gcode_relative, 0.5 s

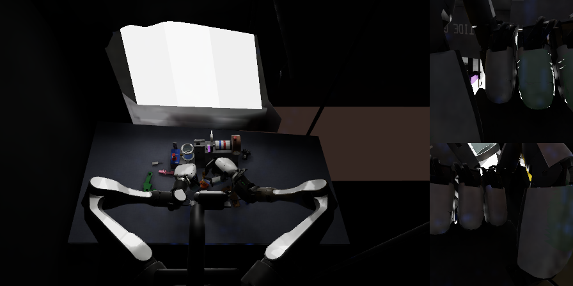R 406 23 91, -15 97 -19, -98 -17 -9, 9, tips 30 89 67, 32 55 71, 19 75 5, 35 73 -7, 50 72 -24. L 405 59 25, 19 -75 -63, 97 25 -2, 12, tips 39 -96 65, 37 -58 67, 19 -76 8, 34 -73 -5, 46 -74 -24. Camera -130 -3 1137, 57 -1 -82, 0 -100 2

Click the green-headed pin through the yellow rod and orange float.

T1 G91 G1 X0.2 Y0.0 Z-0.2 A0.3 B0.3 C-0.3 S0.0
T2 G91 G1 X0.9 Y0.6 Z-0.5 A0.0 B0.0 C0.0 S8.6
